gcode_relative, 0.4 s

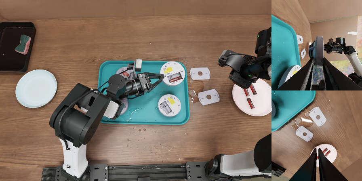R 335 -333 153, 19 2 -98, 78 -61 13, 6. L 346 -63 138, 31 -95 -1, -12 -4 99, 22. Camera 63 35 809, 33 0 -94, -3 -100 -1

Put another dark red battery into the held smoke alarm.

T1 G91 G1 X-21.5 Y-95.0 Z-51.9 A3.4 B3.0 C-29.9 S27.3
T2 G91 G1 X0.0 Y0.0 Z0.0 A0.0 B0.0 C0.0 S0.0
